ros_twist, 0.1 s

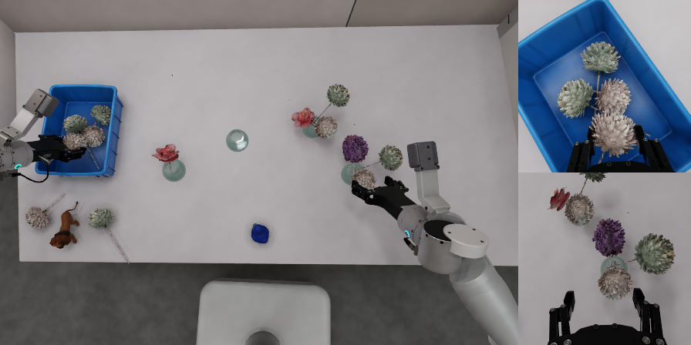R 454 -265 155, 62 19 -76, 10 -98 -17, 72. L 598 432 73, 41 -26 -87, -55 -84 -1, 46. Camera 295 -15 895, 25 -1 -97, -4 -100 0

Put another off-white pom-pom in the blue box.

right_twist: {linear: {x: -0.006, y: -0.017, z: -0.015}, angular: {x: 0.02, y: -0.01, z: 0.02}}
right_gripper: {position: 0.072}
left_twist: {linear: {x: 0.007, y: 0.007, z: -0.031}, angular: {x: 0.00, y: 0.00, z: 0.00}}
left_gripper: {position: 0.018}
